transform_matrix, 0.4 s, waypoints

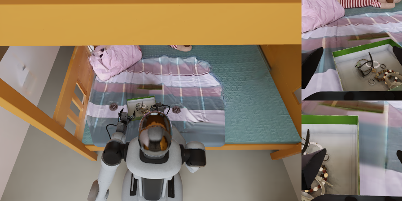R 533 -11 115, 81 16 -56, 20 -98 0, 98. L 423 220 222, 96 -13 -25, -14 -99 0, 98. Camera -198 4 1446, 50 3 -86, 5 -100 0
right matrix: 0.551 0.197 0.811 0.533 0.110 -0.980 0.164 -0.011 0.827 -0.001 -0.562 0.115; gripper: 0.098
left matrix: 0.243 -0.139 0.960 0.423 -0.038 -0.990 -0.134 0.220 0.969 -0.004 -0.246 0.222; gripper: 0.098

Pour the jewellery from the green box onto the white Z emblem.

right matrix: 0.550 0.198 0.811 0.535 0.113 -0.980 0.163 -0.010 0.827 0.002 -0.562 0.105; gripper: 0.058
